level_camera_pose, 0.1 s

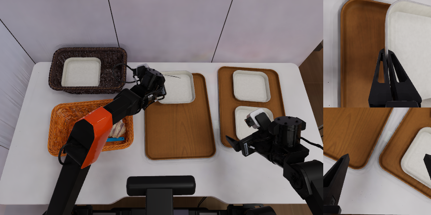R 255 680 252, -33 69 64, 89 0 46, 93. L -11 792 478, 25 71 66, 93 -37 5, 3. Camera 860, 1 90 44, 100 -1 0
R564670313467569564589500546093 L497698370525571566593463505003

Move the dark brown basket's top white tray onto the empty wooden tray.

R566669313468569565589499545094 L499699369525571566593463504000
